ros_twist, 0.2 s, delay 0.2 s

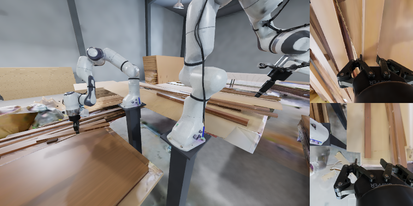R 367 -537 565, 2 34 -94, 100 -2 1, 87. L -534 409 189, -6 0 -100, -13 -99 0, 53. Camera -492 -571 737, 61 71 -36, 76 -65 1

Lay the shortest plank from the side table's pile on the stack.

right_twist: {linear: {x: 0.000, y: 0.000, z: 0.000}, angular: {x: 0.00, y: 0.00, z: 0.00}}
right_gripper: {position: 0.087}
left_twist: {linear: {x: 0.051, y: 0.141, z: 0.149}, angular: {x: -0.01, y: -0.10, z: -0.02}}
left_gripper: {position: 0.020}
